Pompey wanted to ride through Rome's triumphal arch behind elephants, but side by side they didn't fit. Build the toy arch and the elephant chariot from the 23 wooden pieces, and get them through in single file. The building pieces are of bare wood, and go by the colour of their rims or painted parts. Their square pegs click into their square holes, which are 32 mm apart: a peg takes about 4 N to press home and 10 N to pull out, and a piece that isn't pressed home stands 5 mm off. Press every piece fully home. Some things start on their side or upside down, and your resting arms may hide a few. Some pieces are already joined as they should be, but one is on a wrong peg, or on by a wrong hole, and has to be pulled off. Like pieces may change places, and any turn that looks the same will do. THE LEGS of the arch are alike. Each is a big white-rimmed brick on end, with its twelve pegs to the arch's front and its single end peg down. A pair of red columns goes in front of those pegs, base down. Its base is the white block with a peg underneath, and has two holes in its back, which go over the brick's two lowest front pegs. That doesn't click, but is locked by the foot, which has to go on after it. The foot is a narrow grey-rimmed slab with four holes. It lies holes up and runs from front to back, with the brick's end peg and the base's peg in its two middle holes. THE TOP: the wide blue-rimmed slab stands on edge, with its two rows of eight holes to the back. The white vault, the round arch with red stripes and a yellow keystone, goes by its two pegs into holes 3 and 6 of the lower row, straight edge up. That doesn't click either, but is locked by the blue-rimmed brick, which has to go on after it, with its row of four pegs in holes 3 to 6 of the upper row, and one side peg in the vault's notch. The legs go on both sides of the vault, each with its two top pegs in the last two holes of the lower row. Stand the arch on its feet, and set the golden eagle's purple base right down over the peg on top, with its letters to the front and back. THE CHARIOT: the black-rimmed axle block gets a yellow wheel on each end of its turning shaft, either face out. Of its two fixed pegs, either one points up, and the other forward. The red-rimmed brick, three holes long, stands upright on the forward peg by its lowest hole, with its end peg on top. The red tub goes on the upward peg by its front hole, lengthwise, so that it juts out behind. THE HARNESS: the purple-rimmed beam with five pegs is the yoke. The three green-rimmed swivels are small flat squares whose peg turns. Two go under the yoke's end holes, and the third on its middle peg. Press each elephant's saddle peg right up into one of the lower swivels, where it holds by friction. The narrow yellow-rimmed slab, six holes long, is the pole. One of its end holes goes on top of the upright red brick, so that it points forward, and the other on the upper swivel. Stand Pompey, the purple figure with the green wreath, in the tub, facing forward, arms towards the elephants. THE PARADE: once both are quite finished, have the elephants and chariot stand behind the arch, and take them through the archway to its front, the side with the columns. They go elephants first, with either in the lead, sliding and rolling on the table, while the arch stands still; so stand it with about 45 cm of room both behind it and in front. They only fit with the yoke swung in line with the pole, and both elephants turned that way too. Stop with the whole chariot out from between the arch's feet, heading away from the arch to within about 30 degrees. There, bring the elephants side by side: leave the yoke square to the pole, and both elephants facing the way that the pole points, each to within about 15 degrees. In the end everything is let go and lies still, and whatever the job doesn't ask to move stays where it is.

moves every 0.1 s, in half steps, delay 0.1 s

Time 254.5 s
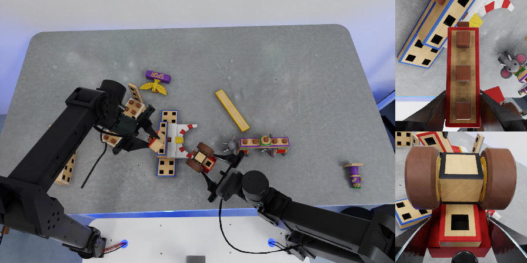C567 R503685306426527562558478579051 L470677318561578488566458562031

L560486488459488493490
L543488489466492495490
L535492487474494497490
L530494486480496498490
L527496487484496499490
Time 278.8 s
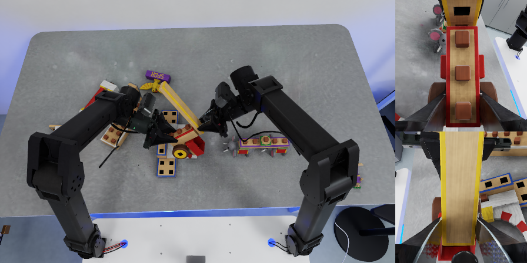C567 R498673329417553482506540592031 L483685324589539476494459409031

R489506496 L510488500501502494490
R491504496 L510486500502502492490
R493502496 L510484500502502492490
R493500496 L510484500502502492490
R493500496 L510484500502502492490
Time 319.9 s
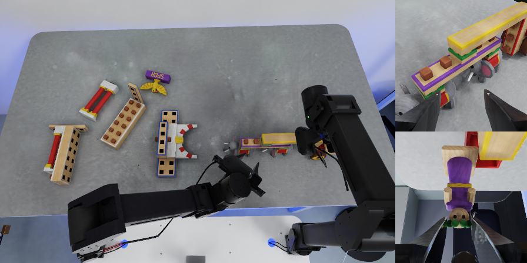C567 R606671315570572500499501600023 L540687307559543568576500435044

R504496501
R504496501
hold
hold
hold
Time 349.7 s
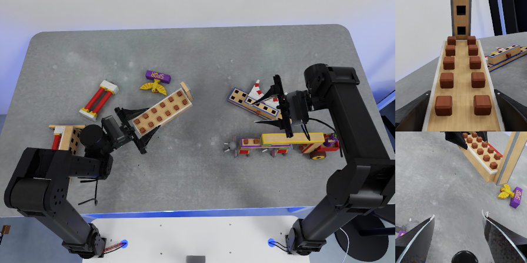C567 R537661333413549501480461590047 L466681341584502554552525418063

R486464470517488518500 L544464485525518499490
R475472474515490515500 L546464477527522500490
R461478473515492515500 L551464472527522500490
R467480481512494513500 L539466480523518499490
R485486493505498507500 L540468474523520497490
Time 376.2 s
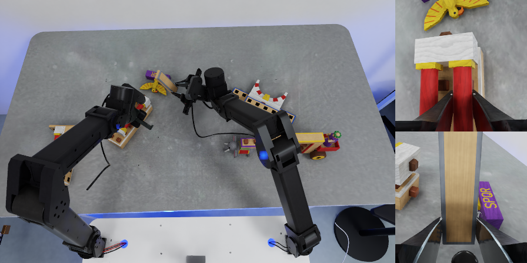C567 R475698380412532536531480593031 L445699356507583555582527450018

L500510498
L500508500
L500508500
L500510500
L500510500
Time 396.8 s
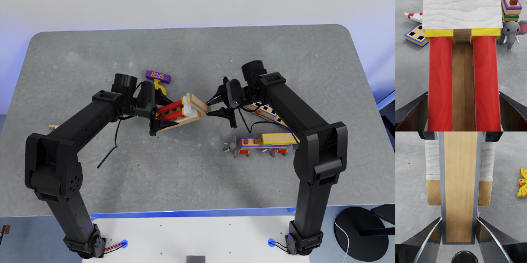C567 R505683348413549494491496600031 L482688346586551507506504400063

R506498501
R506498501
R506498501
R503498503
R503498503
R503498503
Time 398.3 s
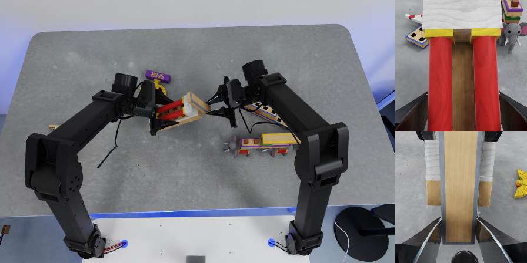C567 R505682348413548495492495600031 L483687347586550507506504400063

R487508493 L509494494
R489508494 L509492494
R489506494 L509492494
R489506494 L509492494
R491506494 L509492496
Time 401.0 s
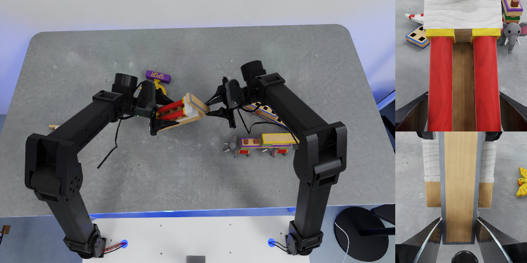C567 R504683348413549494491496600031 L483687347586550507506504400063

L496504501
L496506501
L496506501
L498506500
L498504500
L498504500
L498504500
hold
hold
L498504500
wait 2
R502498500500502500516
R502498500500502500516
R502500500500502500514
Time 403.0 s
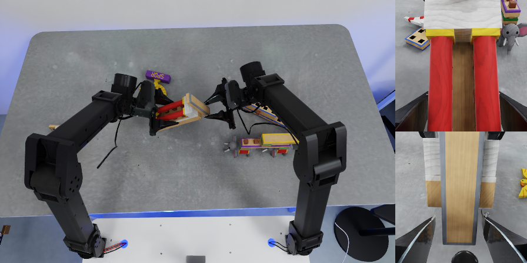C567 R504683347413549494491496600045 L483687346587550507505504400063

hold
R508496500
R514492501
R539480500498502498500
R558466498498504498500
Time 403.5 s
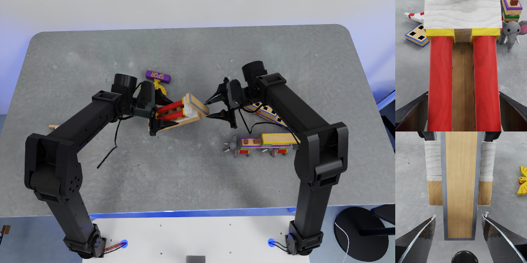C567 R506683348413549494492497600045 L482688347586551507506504400063

R560462496
R557466483493514492500
R553472470488524487500
R553476464485534485500 L502498500494498499490
R552484468485538485500 L504498501488494497490
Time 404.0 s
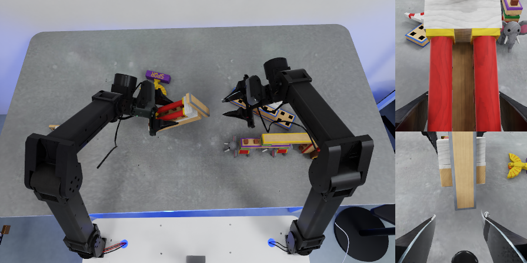C567 R520675345416555503504501600045 L482687347586551507506503400063

R549494470486538487500 L506498501478488497490
R547496471488540487500 L508498502468482497490
R545498471488540489500 L510498502462480496490
R545498471490542492500 L510498500460480496490
R545502471491542494500 L510498500460478498490
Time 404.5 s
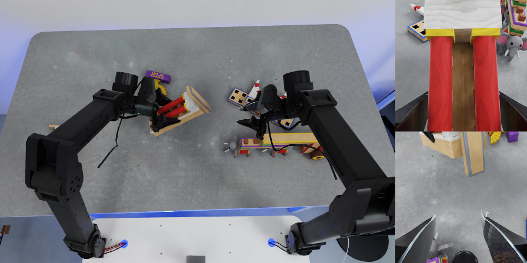C567 R531673336426564521534509594045 L484686347586551507518483403063

R545504471493542496500 L510498500460478498490
R528502485495528497500 L510498502460478498490
R511500498498512500500 L510498502460478498490
R501500504 L510498502460478498490
L510498502460478498490
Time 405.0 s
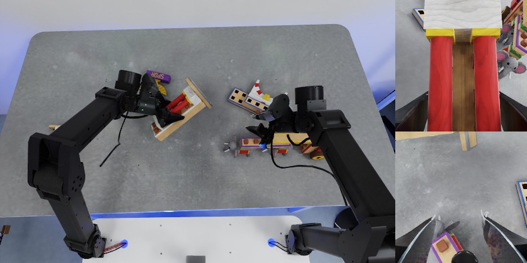C567 R538673331434568533554512583045 L486685347586551506533454417063

L510498502460478498490
L510500502460478498490
L510500502460478498490
L510498502462478498490
L510498502462478498490
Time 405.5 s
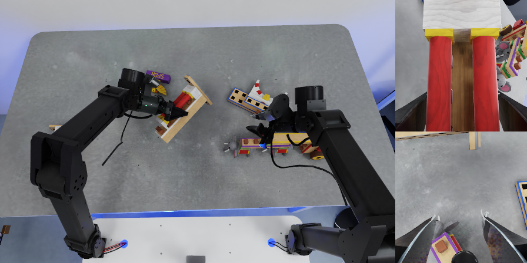C567 R538673332434568533554511583045 L488684347586551505544431443063

L509498504462480498490
L509498504462478498490
L510498502462478498490
L510498502462478498490
L509496504464478498490
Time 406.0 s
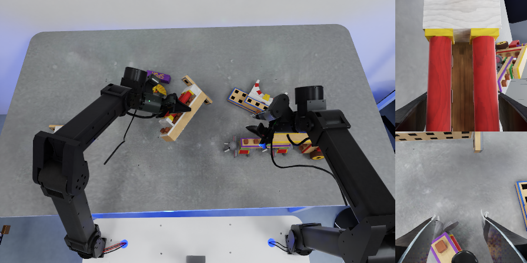C567 R538673332434568533554511583045 L490683347586551503550417474063

L509498504461478500490
L509498504461478500490
L509500504461478500490
L509500504461478500490
L509500504461478500490
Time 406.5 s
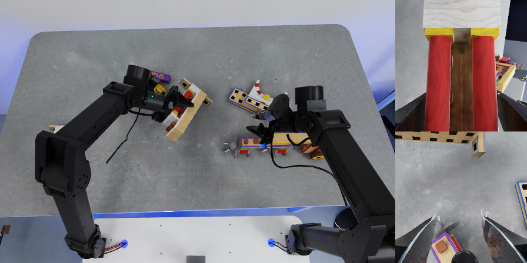C567 R538673332434567533554511583045 L492682347586551502551414509063

L510500502463478500490
L510500502463478500490
L509500504463478500490
L509498504461478500490
L509500504461476500490
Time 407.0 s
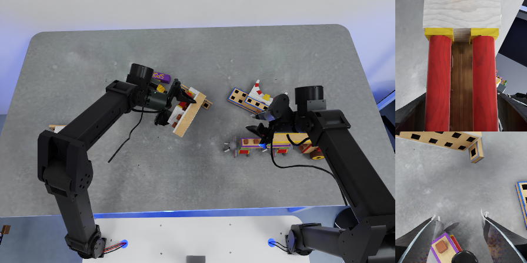C567 R538673332434567533554511584045 L495681347586551501546422542063

L510500502461476500490
L509500504463478500490
L509498504463478500490
L509500504463478500490
L510502502461478502490
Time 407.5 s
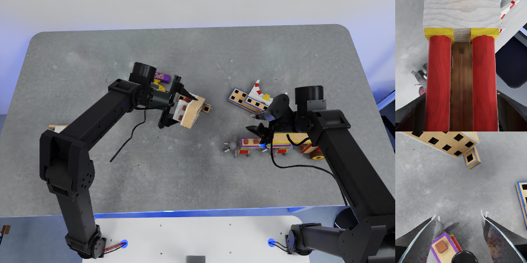C567 R538673332434567533554511584045 L497680347586551501536439571063

L509502504461476502490
L507502504461476502490
L507502504461476502490
L509502504463478500490
L510504502461478502490
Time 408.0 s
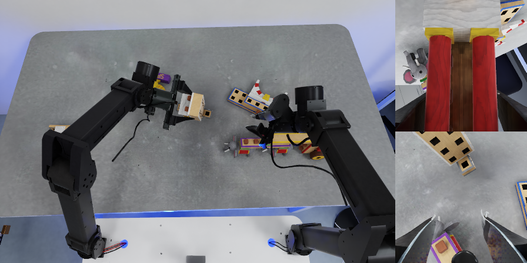C567 R538673332434567533554511584045 L499679347586551500522464591063

L510504502461476502490
L510504502461476502490
L507510504471482502490
L505516505479486502490
L503520505484488501490
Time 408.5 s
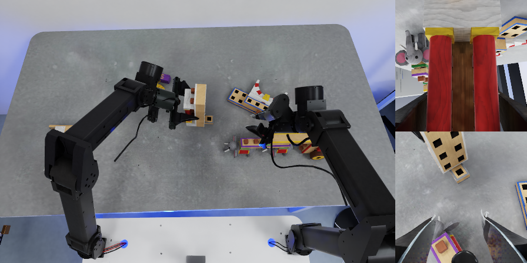C567 R538673332434567533554511584045 L501679347586552499507491599063

L503522503485490501490
L502522500487492501490
L502518500493496503490
L500514500
L500512500
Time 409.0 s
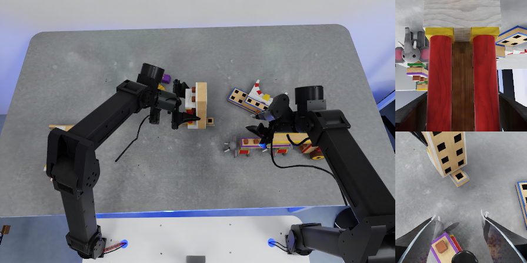C567 R538673332434567533554511584045 L502681347586551499502499600063

L500510502
L498510500
L498510502
L500508500
L500506500
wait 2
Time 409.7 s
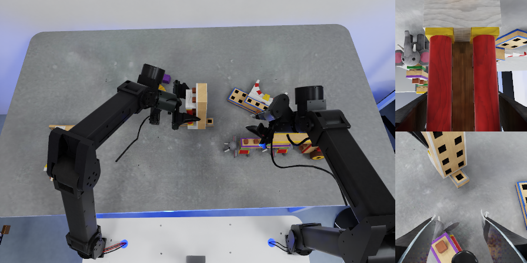C567 R538673332434567533554511584045 L502683347585552499501499600063

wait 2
L500512500
L500520502
L500522502
L500518502498502500490
L500514502
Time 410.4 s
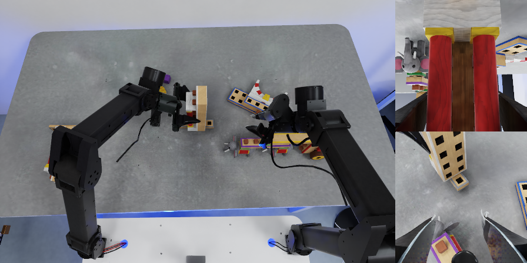C567 R538673332434567533554511584045 L502686347585552499501500600063

L500510500
L500504500
L500504500
L500506498
L500504498
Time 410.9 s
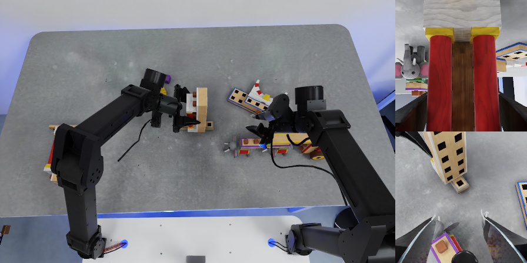C567 R538673332434567533554511584045 L502689348585553498502500600063

hold
hold
hold
hold
hold
L500500498500500498515
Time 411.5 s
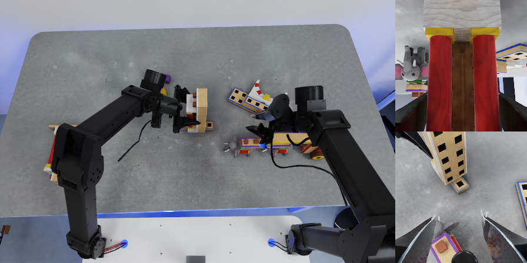C567 R538673332434567533554511584045 L502690348585553498502500600063

L500500498500500500515
L500498500500500500513
L495506503499496506500
L495506503499496506500
L497506503
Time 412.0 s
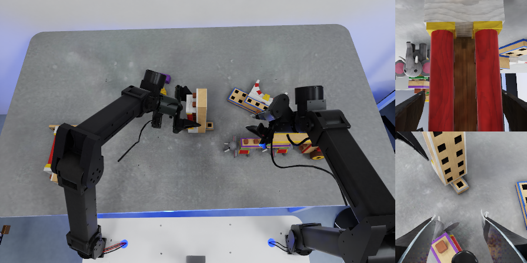C567 R538673332434567533554511584045 L502689347586551497503500600076

L498504502
L493498503
L487494501
L463474502
L440458502
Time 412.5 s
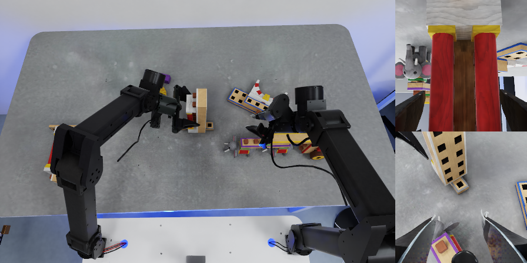C567 R538673332434567533554511584045 L500689347585552498502501600076

L433432500
L438418493
L465444491
L488480489
L500504492
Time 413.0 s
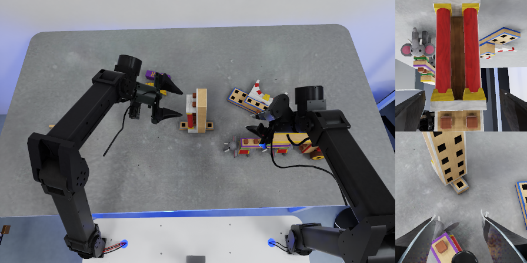C567 R538673332434567533554511584045 L487674349585552500500499600076

L501506494
L503506497
L503506497
L503504497
L500504498
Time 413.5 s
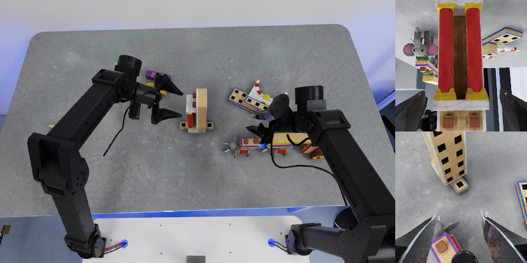C567 R538673332434567533554511584045 L488674348585552499501500600076

L500504498
hold
hold
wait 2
L489502504507502504506
L478504508513502505506
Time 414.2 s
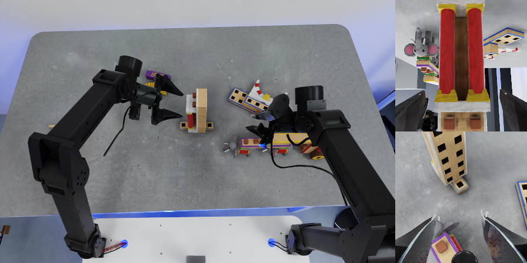C567 R538673332434567533554511584045 L488675348585552498502500600078

L456508515526502512500
L436510521535502516500
L426508523543504519500
L424506521544508522500
L423508516544510524500
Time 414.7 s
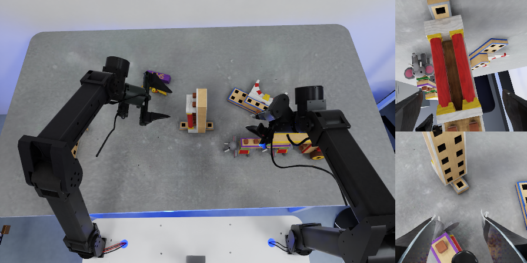C567 R538673332434567533554511584045 L476677351581558507506479598082

L421508514542510525500
L420508510541512527500
L421508508541512529500
L419508505538514531500
L417508505536516532500
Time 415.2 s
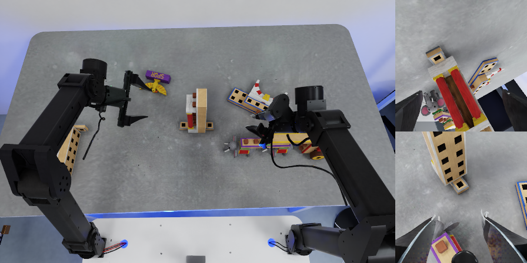C567 R538673332434567533554511584045 L459680353571568519520455587082

L416508500536518534500
L417508497534518534500
L416506492531520535500
L416506490531520535500
L417506486529522537500
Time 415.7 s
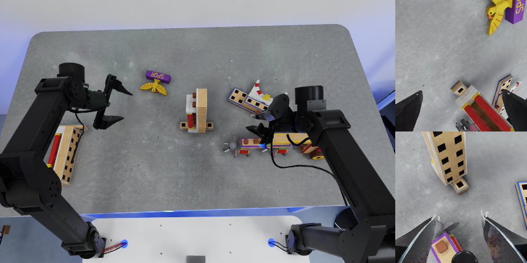C567 R538673332434567533554511584045 L440683352557577528543443570082

L417504486527522538500
L446500493519516527500
L446502486517516528500
L434504482518520532500
L447498489513514525500
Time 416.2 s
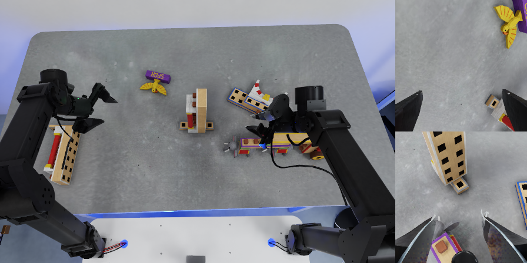C567 R538673332434567533554511584045 L426685348544584532564445554082

L444500486513516527500
L438502476514522532500
L449498481511516525500
L447498480511518527500
L440502473510522531500
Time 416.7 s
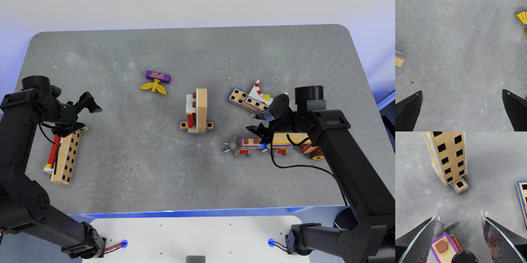C567 R538673332434567533554511584045 L413686343533588534579455542082

L451500479507516526500
L448498477506518528500
L443500469505524532500
L452498473505520526500
L451500471503522525500
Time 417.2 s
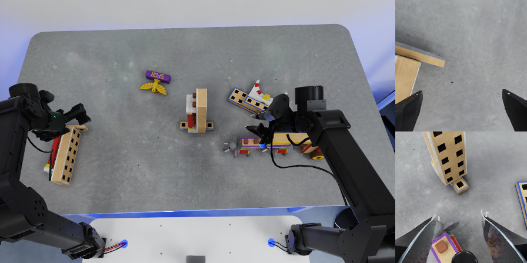C567 R538673332434567533554511584045 L402687337521592533591470527082

L444502464502526529500
L455498472503518525500
L459498473501518525500
L461498473499520522500
L457500470499520522500
